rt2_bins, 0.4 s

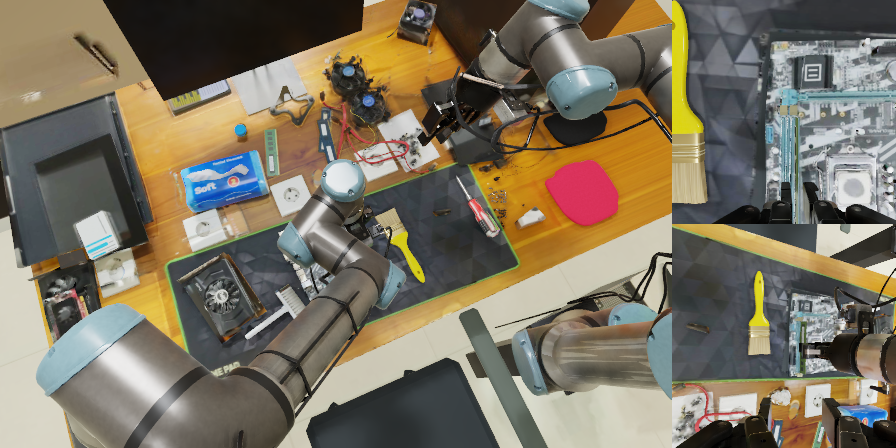R 468 -232 293, -2 48 -88, -5 87 48, 45. L 430 -42 39, 0 -3 -100, -4 100 -3, 14. Camera 126 109 1082, 30 -13 -95, -38 -92 0

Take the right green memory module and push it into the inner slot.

0 128 128 128 128 128 128 122 138 129 179 128 128 128 203
